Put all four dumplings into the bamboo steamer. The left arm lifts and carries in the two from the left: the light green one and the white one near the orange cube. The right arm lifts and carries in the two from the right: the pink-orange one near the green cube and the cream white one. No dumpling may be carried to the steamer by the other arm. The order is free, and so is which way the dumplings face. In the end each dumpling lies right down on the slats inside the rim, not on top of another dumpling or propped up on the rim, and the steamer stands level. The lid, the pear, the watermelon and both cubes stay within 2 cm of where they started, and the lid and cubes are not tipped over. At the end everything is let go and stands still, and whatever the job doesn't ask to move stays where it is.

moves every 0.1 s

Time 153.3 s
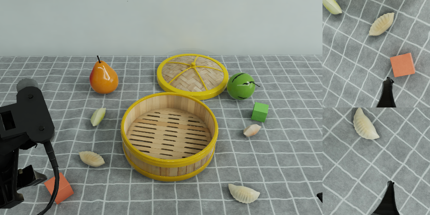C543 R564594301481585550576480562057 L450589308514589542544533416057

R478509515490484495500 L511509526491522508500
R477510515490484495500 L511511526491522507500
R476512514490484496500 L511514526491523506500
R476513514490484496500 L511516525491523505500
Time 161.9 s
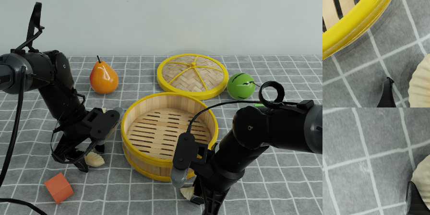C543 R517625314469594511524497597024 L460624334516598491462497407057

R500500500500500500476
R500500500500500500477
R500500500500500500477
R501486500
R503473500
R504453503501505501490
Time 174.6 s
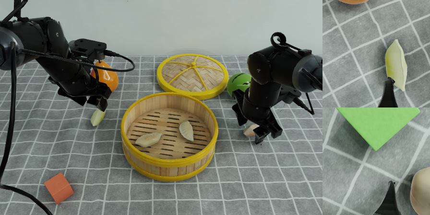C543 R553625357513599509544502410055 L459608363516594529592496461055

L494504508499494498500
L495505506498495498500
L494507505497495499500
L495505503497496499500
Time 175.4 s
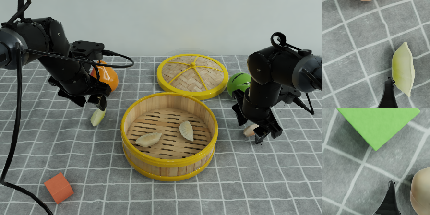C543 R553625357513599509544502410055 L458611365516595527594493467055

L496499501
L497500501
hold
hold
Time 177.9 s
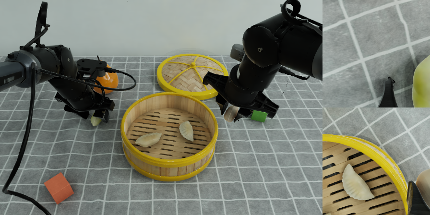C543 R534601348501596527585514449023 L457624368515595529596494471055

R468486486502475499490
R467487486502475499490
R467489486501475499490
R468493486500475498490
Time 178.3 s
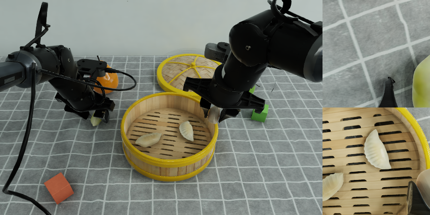C543 R524598343494596528596513475023 L457624368515595529596494471055

R469499486499476497490
R469506486498476497490
R470514486497476496490
R470519487496476496490
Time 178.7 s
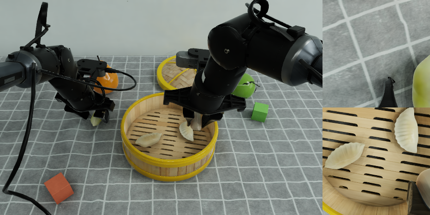C543 R514600340491597524600509501023 L457624368515595528596494471055

R474527490495478496490
R479530492495481496490
R483529494495485497490
R488519496497490498490
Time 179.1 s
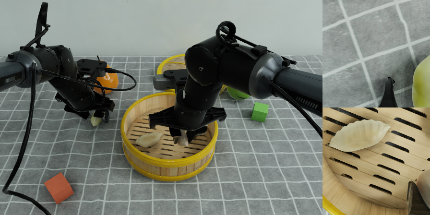C543 R509610337492598517598504520023 L457624368515595528596494471055

R491515497498493499490
R493513498498495500490
R494512499498496500490
R494510500499497501490
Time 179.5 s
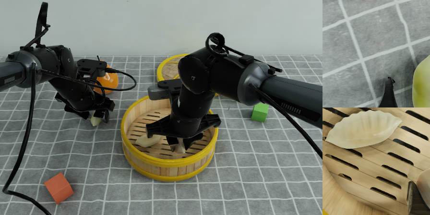C543 R508616337494599514597503524023 L457624368515595528596494471055

R494508500
R494507500500498501490
R494508500
R495509499
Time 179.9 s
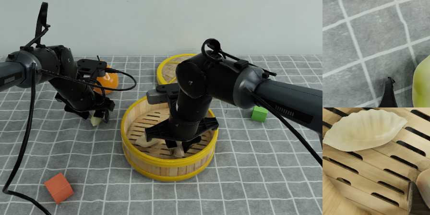C543 R507618337494599513597502525023 L457624368515595528596494471055

R495507500
R496504500
R496503499
R497502498
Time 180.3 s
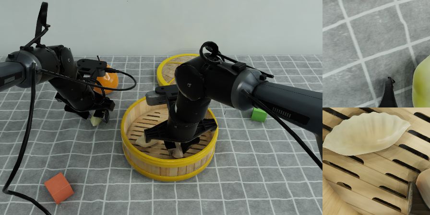C543 R507619337494599513597503525023 L457624368515595529596494471055

R497502498
R497502498
R497502498
R497501498
R498500499
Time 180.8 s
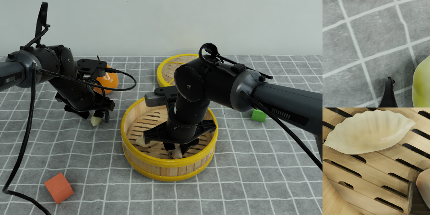C543 R506620337493599513597503526023 L457624368515595529596494471055

hold
hold
hold
R500499500499500500534 L500500500500500500460
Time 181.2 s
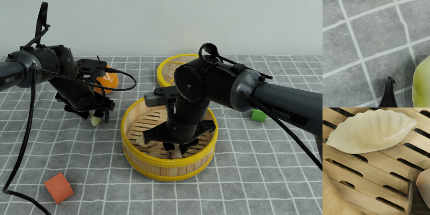C543 R506620337493599513596504526026 L457624368515595529596494471048

R500499500499500500534 L500500500500500500460
R501497500500500499526 L500500500500500500460
R501496500500500499507 L499500500500500501476
R503487500500500500500 L499500500500500501479
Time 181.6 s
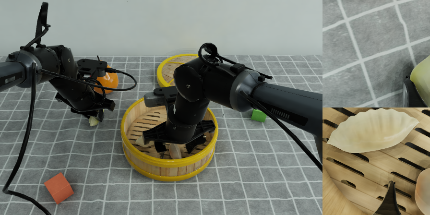C543 R506620337493599513596504526055 L458624368515595529596494471021

R504478499501500501500 L500500500500500500479
R512464498503500502500 L501486498500500500479
R520451497505500503500 L502473496500501501490
R527455497505501503500 L510463493499504501490
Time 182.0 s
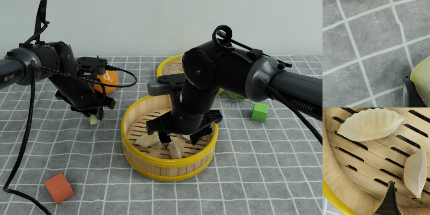C543 R509609336490598516596505527055 L458621367515595528595494471021

R532465497503501502500 L517456491500506501490
R533474497502501501500 L522456489500508500490
R524483498 L516469491500506500490
R525485497502501501500 L520475491500507501490
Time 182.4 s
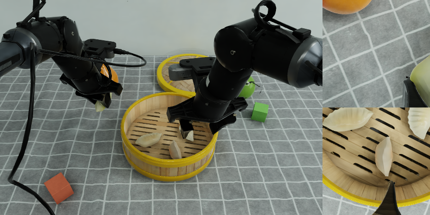C543 R517601335489598519596506527055 L465610365517595527593493464021

R529486496 L527479490500509501490
R533484497503500501500 L535477488500511501490
R525487500503500501500 L526481491500509501490
R525488500 L527488492500510501490
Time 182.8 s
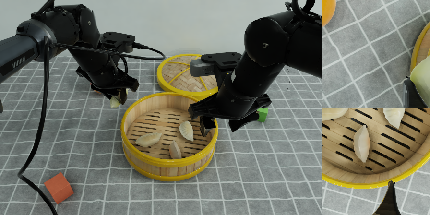C543 R526597334488597520596506527055 L475604363520595525589493455021

R529490499 L531495492500511501490
R535489498 L538500491499512501490
R526491499 L529503491499509501490
R526492499 L527512493499509501490
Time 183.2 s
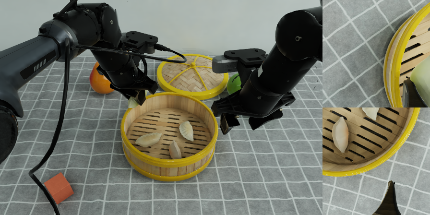C543 R535595333488597520596506527055 L486604361522595523583494445021

R529494498501501500500 L526518495499508501490
R532494498 L527522498499508501490
R526494499 L525518499500507500490
R521495499501500499500 L518516501501506500490
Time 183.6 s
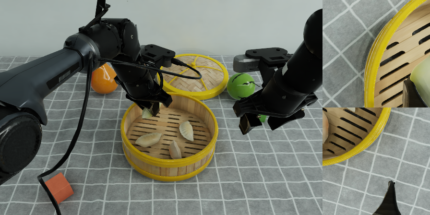C543 R544594332489597520596506527055 L494611360523596519579494439021

R517496499 L512514502501504499490
R516497499 L509513503
R515497498499501500500 L508512502
R512497499 L507510501501502499490
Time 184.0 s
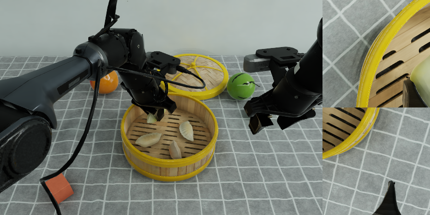C543 R548594332489597520596505527055 L496615361523595519577494437021

R510497498 L506509500
R508497498 L505507499
R509497497498500499500 L503508499
R510498496 L503510499
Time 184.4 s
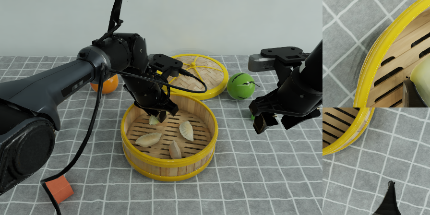C543 R550594332489598519596505527055 L497617361524595520577494436021

R510497497497500499500 L503511499
R508497498 L502508498
R505497499 L502505498
R503497500 L502503498
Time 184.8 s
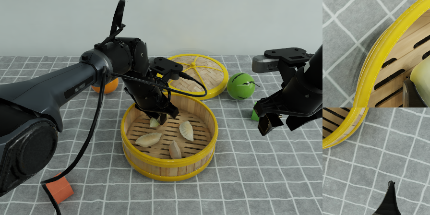C543 R552594331490598517596505528055 L498619361524595520577494436021

R502497500 L502502498
R503497500 L501502498
R503497500 L501502498
R502497500 L501501498
R501498500
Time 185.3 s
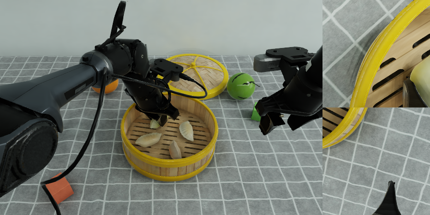C543 R552593331490598517596505527055 L498620361524595519576494436021

hold
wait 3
L500499500500500500536
L500498500500500500536
L500496500500500500528
